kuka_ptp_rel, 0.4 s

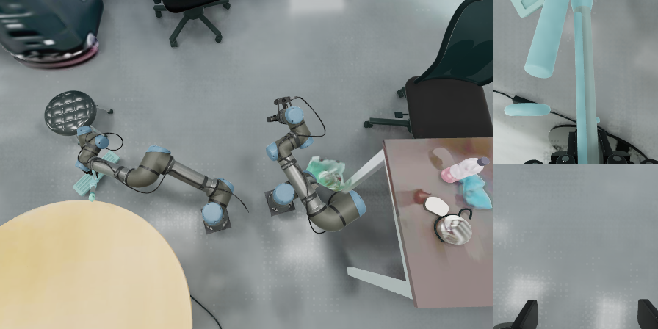R joints -73 -55 -111 -78 82 16, 377 -276 612, 48 -2 -87, -3 -100 1, 87. L joints -37 -150 -39 -95 132 36, 445 878 285, -63 23 -74, 7 -94 -35, 20. Camera -284 89 1960, 31 -9 -95, -27 -96 0

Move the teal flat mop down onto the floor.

L: PTP_REL {A1 -3.79, A2 6.70, A3 -8.80, A4 6.26, A5 -2.25, A6 12.15}
L: GRIP(0.4)
